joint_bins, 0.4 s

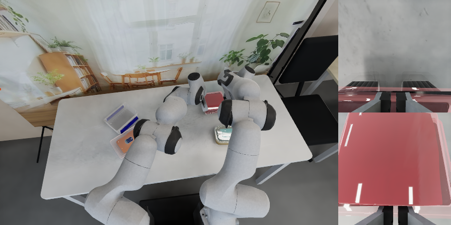R joints -18 49 -3 -85 24 126 -85, 667 -418 76, 2 30 -95, 100 7 5, 5. L joints -32 67 -5 -56 -12 134 -74, 659 -266 76, 4 -31 -95, 100 6 2, 6. Camera -131 20 1182, 55 -4 -83, -10 -99 -2

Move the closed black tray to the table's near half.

128 128 128 129 128 127 128 25 128 128 128 128 128 128 128 22
